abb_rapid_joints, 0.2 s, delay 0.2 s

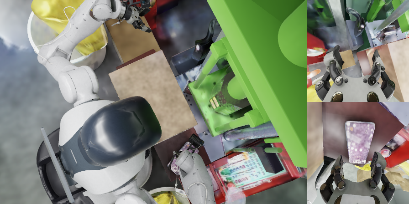R joints 25 -43 -53 -125 24 37 33, 266 -194 166, 3 7 -100, 46 -88 -4, 87. L joints 105 -47 -136 -113 10 -21 -72, 376 441 373, 69 -36 -63, -28 -93 23, 89. Camera 149 -91 1691, 7 14 -99, 90 -43 0
T_ROB_R: MoveAbsJ [24.9,-42.8,-53.3,-125.2,23.6,37.1,33.3], vmax, fine, tool0;
T_ROB_R: g_MoveTo 87.1;
T_ROB_L: MoveAbsJ [105.5,-47.4,-135.5,-113.2,10.1,-21.1,-72.0], vmax, fine, tool0;
T_ROB_L: g_MoveTo 89.1;

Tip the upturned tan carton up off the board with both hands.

T_ROB_R: MoveAbsJ [29.1,-36.1,-58.6,-128.0,15.2,27.4,31.0], vmax, fine, tool0;
T_ROB_R: g_MoveTo 75.6;
T_ROB_L: MoveAbsJ [103.0,-39.0,-123.9,-104.5,3.2,-10.8,-70.4], vmax, fine, tool0;
T_ROB_L: g_MoveTo 56.7;
